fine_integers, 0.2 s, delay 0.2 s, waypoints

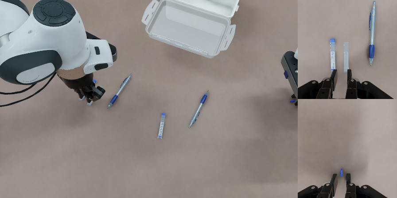R 377 -446 17, -1 0 -100, 99 16 -1, 21. L 368 165 41, 1 2 -100, -50 -86 -2, 23. Camera 0 -3 799, 43 -1 -90, 0 -100 1
37734,-44568,1744,-20354,-23845,76,2065,36818,16499,4128,-30146,8121,-136,2283

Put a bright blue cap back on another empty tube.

37734,-44568,1744,-20333,-23893,103,1971,37414,15489,1745,-30307,8087,-58,2314
